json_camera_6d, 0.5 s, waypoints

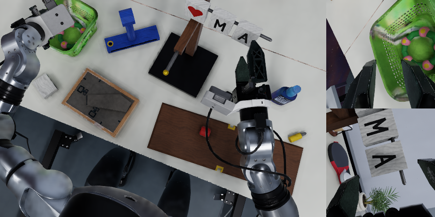R 159 -101 577, -4 -98 18, 0 -18 -98, 78. L -273 -222 760, 9 -54 83, 42 78 46, 29. Camera 833, 0 -19 -98
{"right": {"position": [0.159, -0.101, 0.577], "rotation": [-0.999, 0.044, -0.006, -0.002, -0.185, -0.983], "gripper": 0.078}, "left": {"position": [-0.273, -0.222, 0.760], "rotation": [0.902, -0.309, -0.302, 0.421, 0.780, 0.463], "gripper": 0.029}}

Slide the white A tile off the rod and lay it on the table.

{"right": {"position": [0.157, -0.134, 0.583], "rotation": [-0.999, 0.035, 0.000, -0.006, -0.190, -0.982], "gripper": 0.078}, "left": {"position": [-0.273, -0.222, 0.760], "rotation": [0.902, -0.308, -0.302, 0.421, 0.780, 0.463], "gripper": 0.030}}
